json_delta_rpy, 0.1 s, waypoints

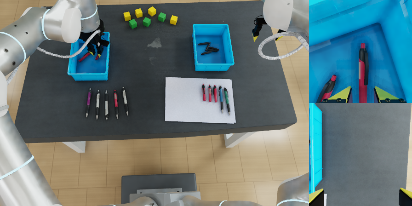R 673 -429 185, 0 0 -100, 0 -100 0, 85. L 718 295 31, 0 -1 -100, -35 -94 0, 22. Camera 72 58 967, 38 -3 -92, -3 -100 1

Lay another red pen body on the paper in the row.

{"right": {"position": {"x": 0.0, "y": 0.4, "z": -0.1}, "rotation": {"roll": -0.1, "pitch": 0.0, "yaw": 0.0}}, "left": {"position": {"x": -1.8, "y": 1.0, "z": -9.2}, "rotation": {"roll": 0.0, "pitch": 0.2, "yaw": 0.1}, "grip": 0.27}}
